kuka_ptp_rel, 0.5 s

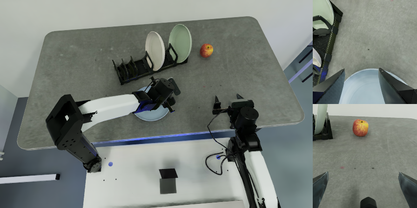R joints -1 2 1 -14 -2 -1, 237 -301 101, 96 1 -29, 2 -100 1, 94. L joints -59 93 59 -10 -22 20, 281 -34 117, 64 -38 -67, -76 -45 -48, 44. Camera -157 38 831, 46 -2 -89, -7 -100 -1

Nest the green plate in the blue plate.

L: PTP_REL {A1 1.93, A2 11.00, A3 13.31, A4 1.84, A5 -0.50, A6 -10.59}
L: GRIP(44.9)
